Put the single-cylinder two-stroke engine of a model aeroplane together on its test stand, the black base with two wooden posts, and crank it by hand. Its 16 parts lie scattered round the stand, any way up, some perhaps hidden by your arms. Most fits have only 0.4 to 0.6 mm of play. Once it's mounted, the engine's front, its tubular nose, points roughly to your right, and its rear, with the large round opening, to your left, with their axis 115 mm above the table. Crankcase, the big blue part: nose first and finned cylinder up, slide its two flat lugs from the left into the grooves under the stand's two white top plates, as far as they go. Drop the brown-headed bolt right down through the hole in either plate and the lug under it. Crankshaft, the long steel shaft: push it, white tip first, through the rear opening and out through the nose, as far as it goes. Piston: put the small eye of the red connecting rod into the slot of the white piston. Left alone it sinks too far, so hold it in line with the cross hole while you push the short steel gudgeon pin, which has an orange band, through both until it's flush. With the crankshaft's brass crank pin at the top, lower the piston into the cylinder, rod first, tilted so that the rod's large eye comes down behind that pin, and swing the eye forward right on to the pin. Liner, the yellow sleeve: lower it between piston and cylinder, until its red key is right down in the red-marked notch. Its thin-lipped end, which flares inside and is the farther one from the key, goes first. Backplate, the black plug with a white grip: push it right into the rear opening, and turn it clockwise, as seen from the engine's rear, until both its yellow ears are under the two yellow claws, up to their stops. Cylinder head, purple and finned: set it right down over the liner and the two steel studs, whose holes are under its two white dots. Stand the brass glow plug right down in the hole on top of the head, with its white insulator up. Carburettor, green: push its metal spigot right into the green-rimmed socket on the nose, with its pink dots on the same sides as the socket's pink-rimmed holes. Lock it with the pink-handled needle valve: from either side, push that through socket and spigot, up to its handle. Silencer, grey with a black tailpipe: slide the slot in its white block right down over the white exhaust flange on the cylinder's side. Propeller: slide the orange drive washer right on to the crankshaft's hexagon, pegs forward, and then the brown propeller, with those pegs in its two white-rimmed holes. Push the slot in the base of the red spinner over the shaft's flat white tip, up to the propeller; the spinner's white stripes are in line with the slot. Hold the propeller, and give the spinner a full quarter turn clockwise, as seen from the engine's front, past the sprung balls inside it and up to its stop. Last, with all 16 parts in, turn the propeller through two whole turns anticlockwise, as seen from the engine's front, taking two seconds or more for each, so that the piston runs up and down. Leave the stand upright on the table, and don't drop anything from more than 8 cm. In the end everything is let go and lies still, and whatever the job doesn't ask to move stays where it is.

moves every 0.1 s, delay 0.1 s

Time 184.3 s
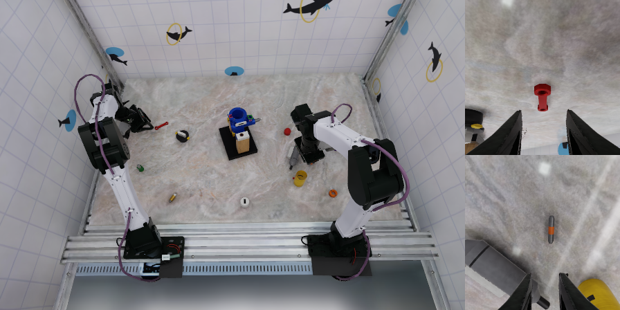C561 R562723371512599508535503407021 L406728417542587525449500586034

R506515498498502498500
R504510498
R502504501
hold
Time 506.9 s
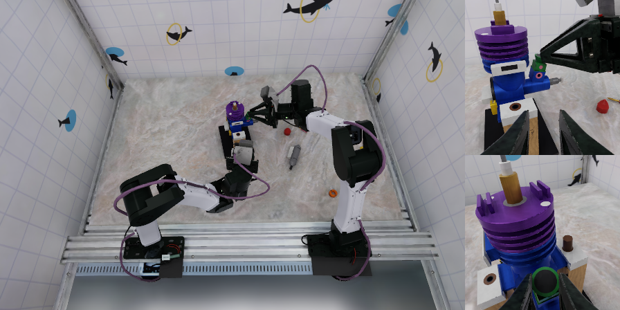C561 R508694403405525516519510598020 L505692373516506599599500484023

R499506499
R500500500
R500500500500500500500
hold
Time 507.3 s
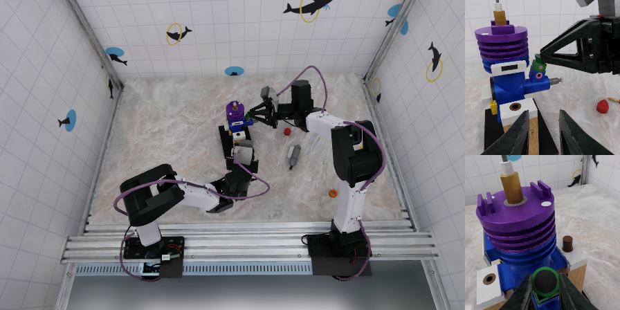C561 R508694403404525516519509598020 L505692373516506599599500484023

hold
R500500500500500500514
R500500500500500500510
R500500500500500500506
hold
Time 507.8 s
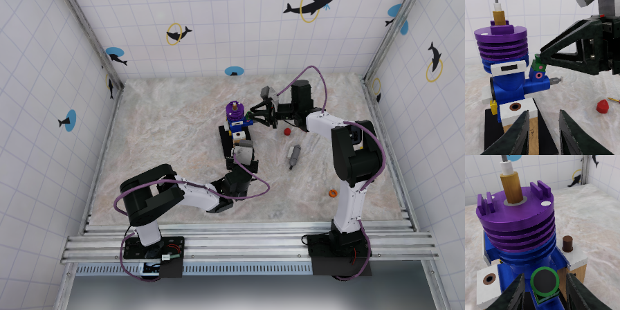C561 R508694403404525516519509598031 L505692373516506599599500484023

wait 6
R513500496499500499500
R526500492497499499500
R535502494496502496500
R542500497496505495500
R542507504494509489500
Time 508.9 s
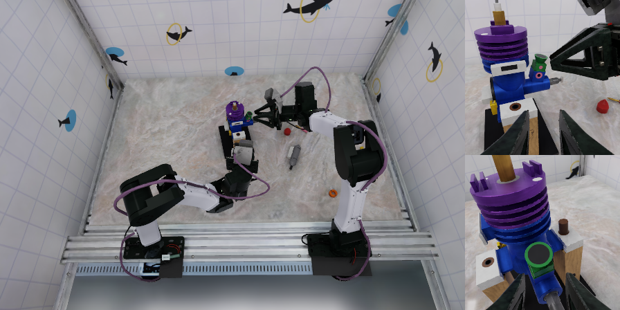C561 R514698403406528517522513597031 L505693373516506599599500484023

R539514509493512483500
R546525516491516474500
R555530523490518468500
R568539519487518462500
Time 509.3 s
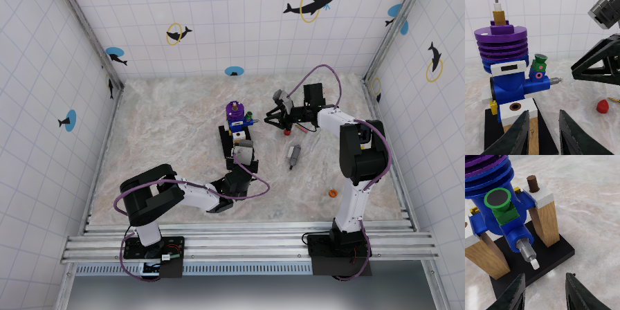C561 R525705407414545525536516592031 L505693373516506599599500484023

R577551510482517458500
R582554495478513457495
R584547486477509457495
R579533481479505461500
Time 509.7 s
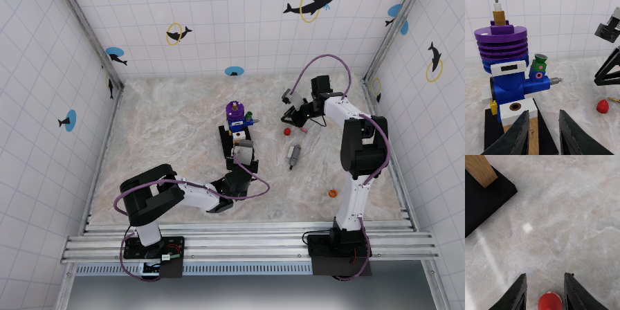C561 R544718414442576530556510582027 L505693373516506599599500484023

R573522479481502465500
R557512480485500473500
R544506483488499480500
R529502485491499487500
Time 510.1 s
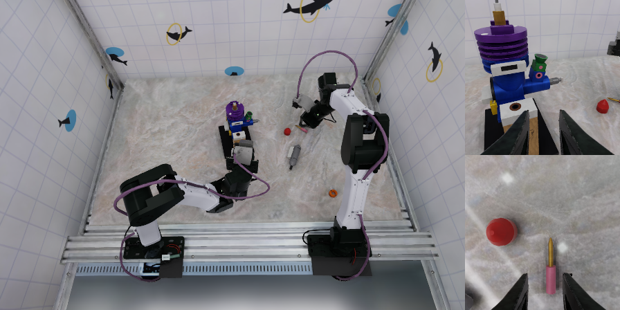C561 R563725412470593521561502579026 L505693373516506599599500484023

R519500489493499493500
R513498491495499496500
R510497493496499497500
R510497494497499498500
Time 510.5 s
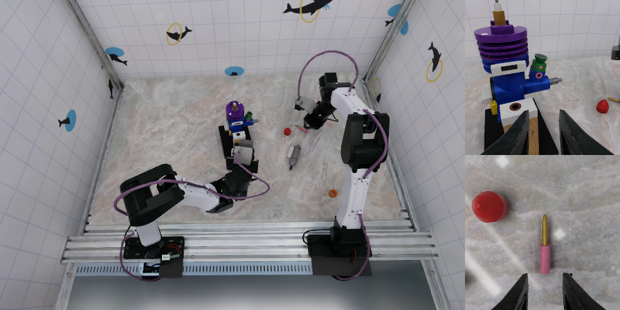C561 R566726410477596517561501579026 L505693373516506599599500484023

R509496494497500498500
R508497495
R505498496
R501499497
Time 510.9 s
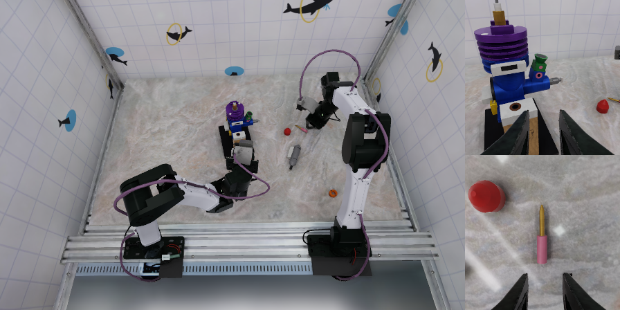C561 R568725410478596515561501579026 L505693373516506599599500484023

hold
hold
hold
hold
